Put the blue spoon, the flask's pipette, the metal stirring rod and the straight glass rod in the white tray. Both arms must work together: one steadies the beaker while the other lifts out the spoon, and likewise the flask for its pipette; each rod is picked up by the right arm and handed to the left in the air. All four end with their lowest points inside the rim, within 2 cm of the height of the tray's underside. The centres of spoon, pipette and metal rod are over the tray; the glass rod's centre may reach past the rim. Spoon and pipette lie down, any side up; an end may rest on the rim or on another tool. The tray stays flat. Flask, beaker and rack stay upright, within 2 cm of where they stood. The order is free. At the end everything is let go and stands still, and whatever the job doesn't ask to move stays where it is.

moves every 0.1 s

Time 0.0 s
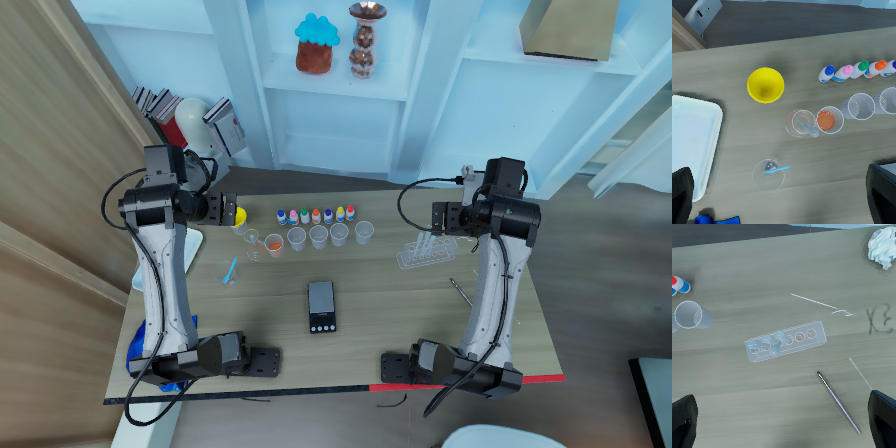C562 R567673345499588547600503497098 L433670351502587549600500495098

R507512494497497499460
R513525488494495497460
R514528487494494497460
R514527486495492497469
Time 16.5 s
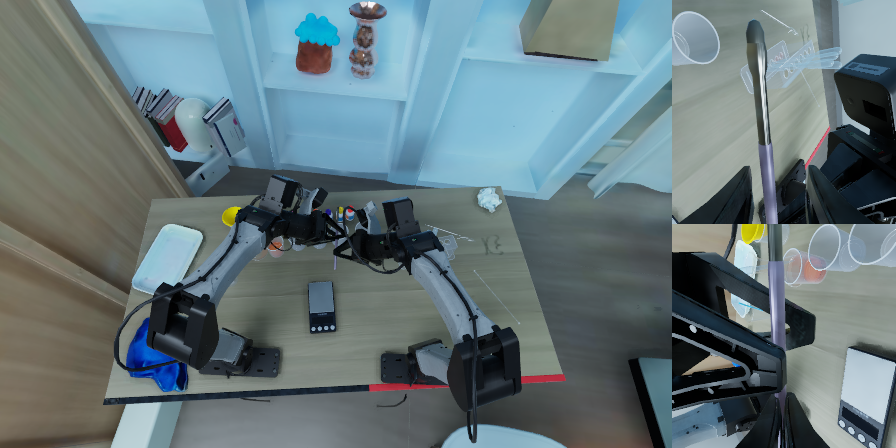C562 R500698336417554513555583511005 L505698348584554506554418483032

L500507499498499501468
L500504499499500501487
L500502499499500500495
L500502500499500500495
L500502500499500500495
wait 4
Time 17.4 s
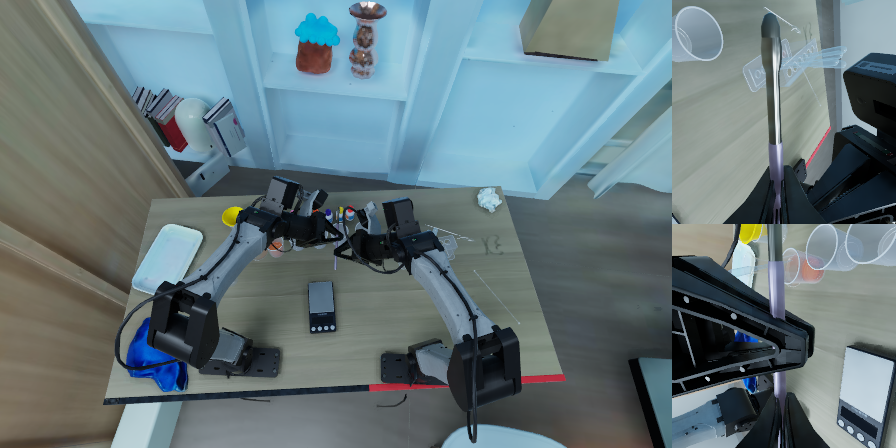C562 R500698336417555513556582510005 L505699347584554506554417484006

R500499500500499501524
R501498500500499501524
R509494499501499501517 L498500500
R518490498 L497497501501500501495
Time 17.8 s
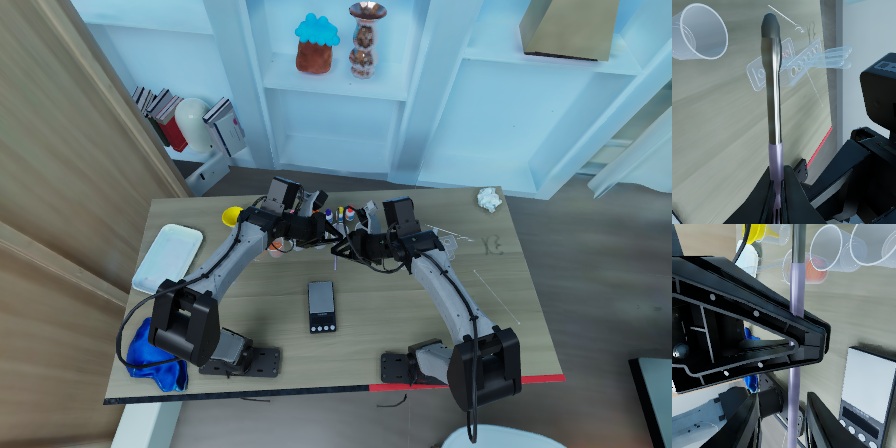C562 R501697336417554513555583511028 L505700348583555505555418486006

R531490496501500497500 L489496508503498502495
R541490493501501494500 L482496515504498504495
R540494488501500493500 L479495520505497504495
R541503484500499491500 L473492525507497505495
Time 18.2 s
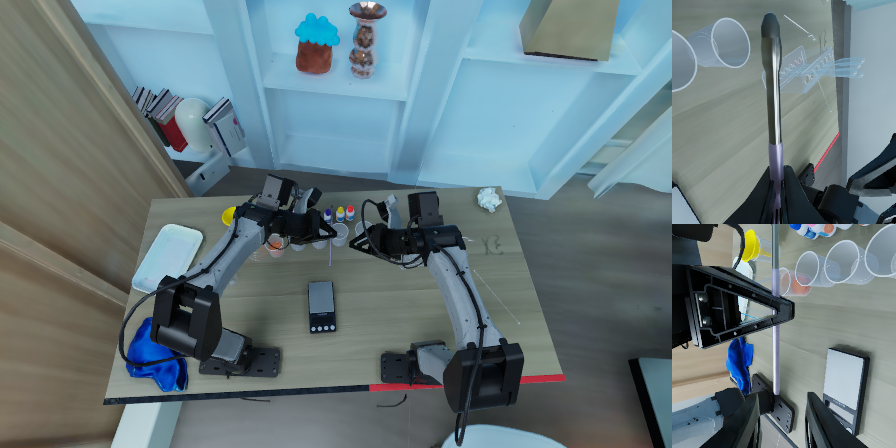C562 R513692338420557520559580513028 L500702352581558508559420488006

R541510481499499488500 L469490527508497506495
R545514482499499486500 L465490529509497507495
R535513483499499488500 L473491522508499506495
R535516483499498487500 L472492519507500506495
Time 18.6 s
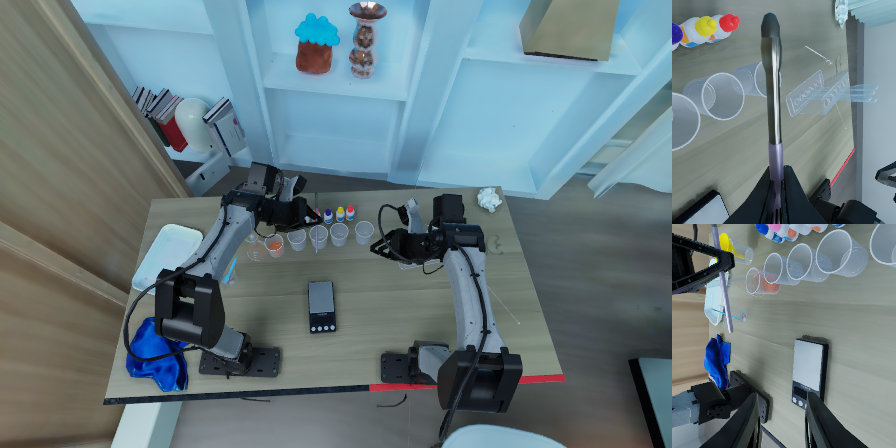C562 R525693336426564523567573513028 L491702360577562515564424487006

R538518482498498485500 L469492520507500507495
R545520483497499483500 L463491526507499508495
R536517485497498486500 L470492520507500507495
R535519483496496486500 L470493517506501507495
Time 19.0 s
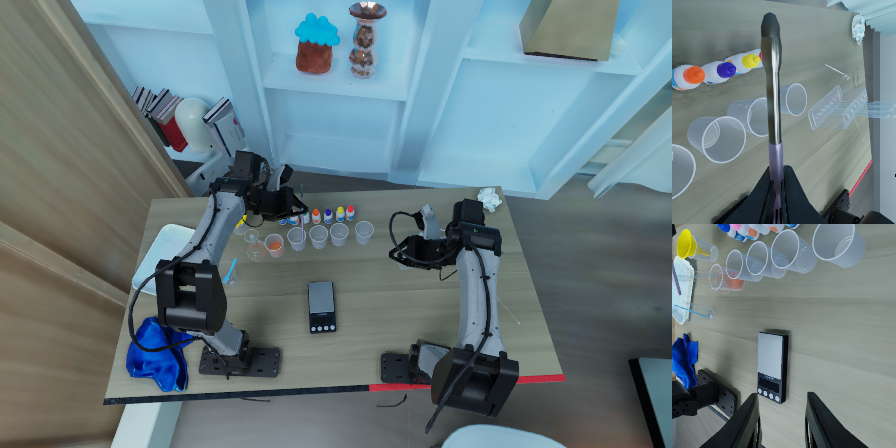C562 R536696333436572526576563513028 L481702368572566521569429485006

R537521482495495486500 L467495515506501508495
R544523482494496485500 L461494520506500509495
R535521483493496488500 L468494516505500507495
R534521482493494488500 L467495513505501508495
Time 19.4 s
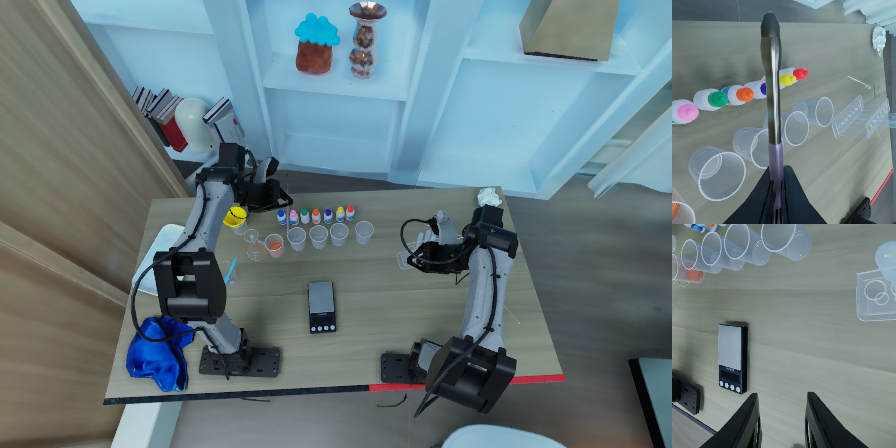C562 R548701331446580526584552514028 L470702375566571525575435485006

R536521481493493488500 L465496511504501509495
R542522481493493487500 L458497513505501510495
R533519482493493490500 L465497510504501508495
R532519481493492490500 L465499506503502509495
